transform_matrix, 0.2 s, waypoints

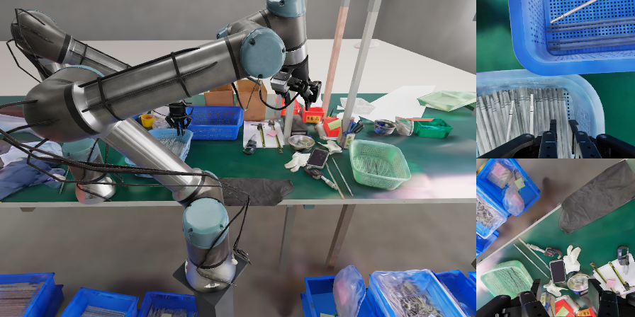R 375 -364 414, 48 1 -88, 0 100 1, 60. L 442 254 101, 0 0 -100, 46 -89 0, 17. Camera -325 -636 706, 68 48 -56, 57 -82 0
right matrix: -0.877 0.000 0.481 0.375 0.005 1.000 0.009 -0.364 -0.481 0.010 -0.877 0.414; gripper: 0.060
left matrix: 0.888 0.460 -0.001 0.442 0.460 -0.888 0.000 0.254 -0.001 -0.001 -1.000 0.101; gripper: 0.017

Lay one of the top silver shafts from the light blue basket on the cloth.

left matrix: 0.899 0.438 -0.001 0.393 0.438 -0.899 0.000 0.280 -0.001 0.000 -1.000 0.069; gripper: 0.018
